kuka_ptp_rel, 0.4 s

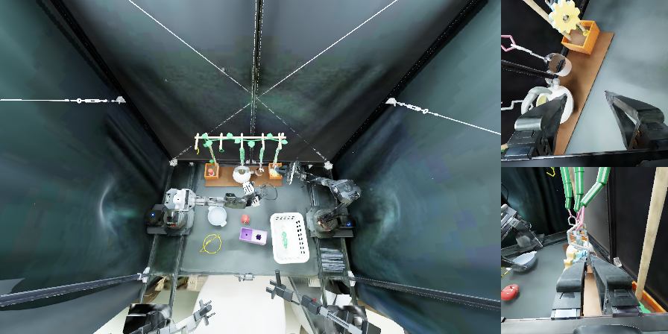R joints -69 7 51 -56 -71 36, 293 -159 197, 27 96 0, 95 -27 -17, 3. L joints 4 18 2 52 52 -43, 172 -31 175, 64 -37 -68, -76 -44 -47, 59. Camera -217 19 1254, 44 -1 -90, 2 -100 2

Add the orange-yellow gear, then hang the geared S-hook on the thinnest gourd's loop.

R: PTP_REL {A1 -0.69, A2 2.28, A3 -2.11, A4 -0.61, A5 -0.39, A6 0.05}
R: GRIP(0.0)
L: GRIP(60.2)
